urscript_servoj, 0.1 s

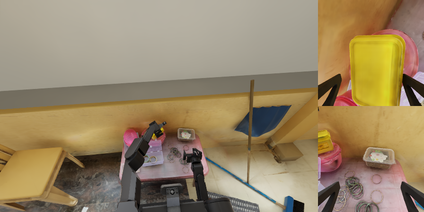R joints 1 5 -1 -114 -6 -1 42, 448 -218 233, 94 2 -34, 1 -100 -2, 99. L joints 70 0 -63 29 27 -28 -54, 689 49 211, 47 -2 -88, -78 -47 -40, 99. Camera -49 53 1280, 70 -4 -71, -7 -100 -2
servoj([0.0170, 0.0786, -0.0105, -1.9826, -0.1019, -0.0220, 0.7379]) # right
rq_move(2) # right
servoj([1.2208, -0.0012, -1.1070, 0.5029, 0.4665, -0.4859, -0.9458]) # left
rq_move(2) # left

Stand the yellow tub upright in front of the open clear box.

servoj([0.0201, 0.0828, -0.0144, -1.9829, -0.1073, -0.0200, 0.7365]) # right
servoj([1.2156, 0.0118, -1.1157, 0.4651, 0.4571, -0.4925, -0.9089]) # left
rq_move(0) # left
